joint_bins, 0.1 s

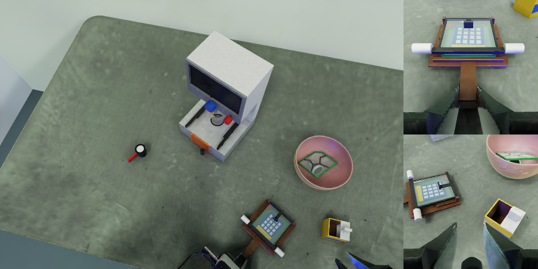R joints -28 55 25 -28 -50 -50, 244 -284 110, 63 51 -58, 61 -79 -3, 25. L joints -76 117 44 34 -40 -24, 213 -87 14, 75 -42 -51, -50 -87 -2, 18. Camera 159 7 787, 40 10 -91, 24 -97 -1

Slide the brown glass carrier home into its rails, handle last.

128 128 128 128 128 128 76 129 118 126 121 129 129 0
